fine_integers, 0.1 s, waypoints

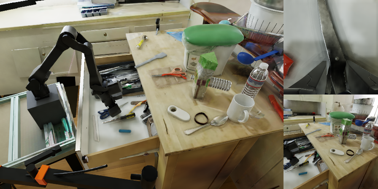R 327 -88 -181, 32 7 -94, 2 -100 -7, 16. Camera 147 -796 587, 34 66 -68, 89 -46 -1
32700,-8803,-18095,-30294,-135,-4982,1629

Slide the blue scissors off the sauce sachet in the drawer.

32738,-8853,-18096,-30337,-154,-5019,175
